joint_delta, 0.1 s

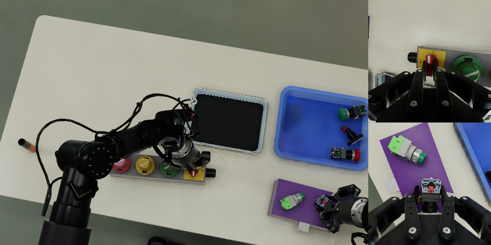R joints 85 -65 -38 87 58 -6 -35, 299 -356 98, 14 30 -94, 90 -43 -1, 40. L joints -95 1 36 -61 -22 -33 36, 335 20 96, -16 -27 -95, -17 95 -25, 15. Camera 135 9 1374, 25 4 -97, 18 -98 0

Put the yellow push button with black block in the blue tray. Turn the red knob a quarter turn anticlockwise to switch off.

R535517534509591390542481 L470506530439397617492497
